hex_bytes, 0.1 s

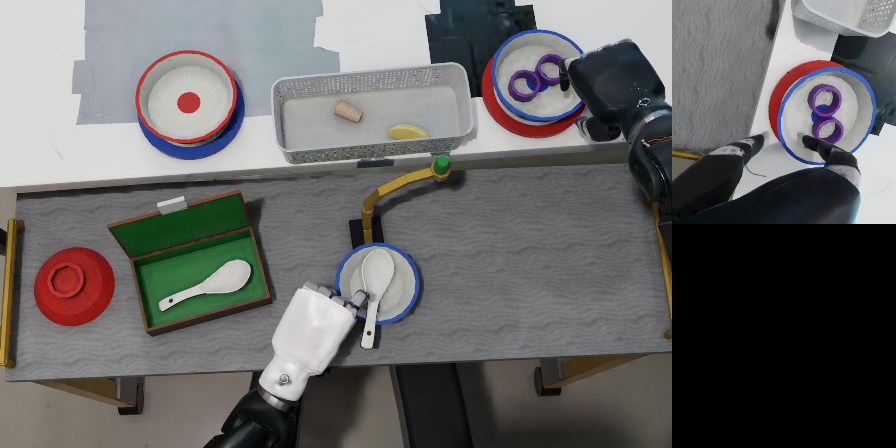R 281 915 419, -8 98 17, -36 -19 91, 34, tips -3 89 169, -4 146 178, -13 98 123, -34 102 116, -48 104 110. L 24 1073 202, 40 76 51, 46 -65 61, 22, tips 3 123 132, 1 173 138, 10 127 91, 27 127 89, 49 130 87. Camera 1004, 0 96 28, 100 0 0

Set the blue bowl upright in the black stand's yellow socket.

800800800800800800ABD8008008008008008008008008008008008008008008007F38098027F97F87FDA2C800800800800800800800800800800800800800800800
